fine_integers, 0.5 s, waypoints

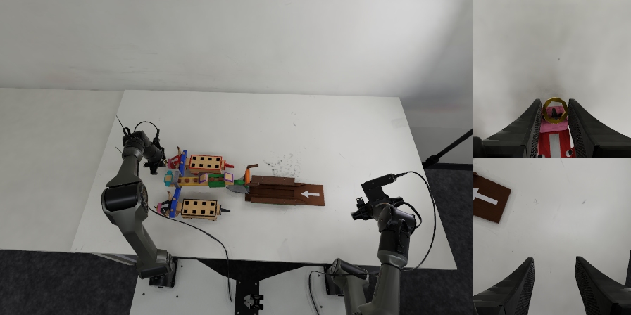R 204 -373 198, 49 -19 -85, 27 -89 36, 41. L 398 365 70, 19 -10 -98, 98 6 18, 26. Camera -81 34 996, 48 3 -88, 4 -100 -1
20446,-37341,19757,27242,5118,6634,4148,39790,36509,7025,20202,21267,807,2560

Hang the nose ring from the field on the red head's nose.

20425,-37331,19776,27241,5130,6629,4161,40134,36587,7360,20158,21171,1229,2160
